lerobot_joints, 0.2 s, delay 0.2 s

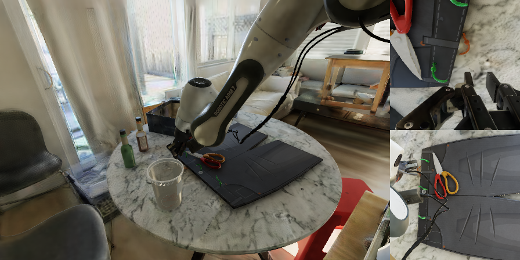R joints 14 33 0 -114 -16 170 21, 679 186 73, 38 5 -92, -14 99 -1, 24. Camera 112 516 515, 72 -53 -45, -61 -79 -3
{"j1.pos": 14.1, "j2.pos": 33.3, "j3.pos": 0.3, "j4.pos": -113.6, "j5.pos": -16.3, "j6.pos": 169.8, "j7.pos": 20.6, "grip.pos": 28}

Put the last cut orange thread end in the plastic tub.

{"j1.pos": 14.8, "j2.pos": 37.4, "j3.pos": -1.1, "j4.pos": -113.2, "j5.pos": -16.7, "j6.pos": 174.8, "j7.pos": 21.5, "grip.pos": 27}
